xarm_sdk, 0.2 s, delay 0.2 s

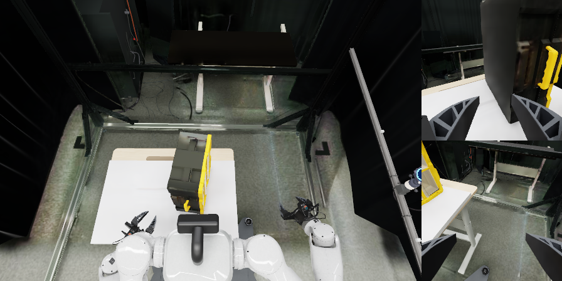R 261 -425 220, 77 28 -57, 35 -94 2, 89. L 191 250 211, 87 -43 -24, -45 -89 -1, 53. Camera -91 -32 1409, 51 0 -86, 1 -100 1
right.set_servo_cartesian([260.5, -425.4, 220.4, 177.7, -55.1, 22.5])
right.set_gripper_position(846)
left.set_servo_cartesian([190.5, 249.8, 211.1, -176.8, -75.9, -29.7])
left.set_gripper_position(497)

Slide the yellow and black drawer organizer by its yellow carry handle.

left.set_servo_cartesian([181.1, 134.1, 205.7, -179.5, -85.3, -25.2])
left.set_gripper_position(343)
